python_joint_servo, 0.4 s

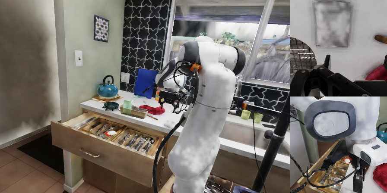R joints -7 -4 -43 -125 -5 132 26, 360 -436 102, 7 -15 -99, 95 30 3, 88. Camera -108 482 490, 58 -77 -28, -77 -62 11
arm.servo_j([-0.114, -0.062, -0.749, -2.190, -0.080, 2.308, 0.450])
arm.gripper.move(0.088)

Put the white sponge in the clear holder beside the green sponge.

arm.servo_j([-0.145, 0.026, -0.787, -2.113, 0.036, 2.179, 0.304])
